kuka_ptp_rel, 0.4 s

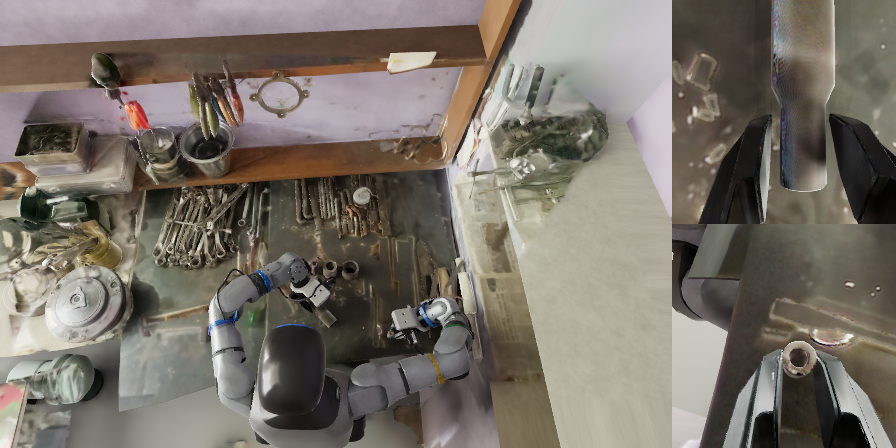R joints -60 -85 99 24 55 -51 74, 173 -226 30, -19 68 -71, 97 24 -3, 16. L joints -88 34 -86 23 -29 0 -76, 253 -17 29, -36 -35 -87, -71 71 1, 32. Camera -105 -47 1119, 49 -2 -87, -1 -100 2

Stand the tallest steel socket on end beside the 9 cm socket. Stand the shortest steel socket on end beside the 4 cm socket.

R: PTP_REL {A1 -3.52, A2 3.30, A3 -1.22, A4 2.38, A5 2.04, A6 4.61, A7 2.87}
R: GRIP(1.9)
L: PTP_REL {A1 -9.92, A2 -1.00, A3 -5.94, A4 -2.80, A5 3.88, A6 -4.76, A7 -2.23}
L: GRIP(17.0)
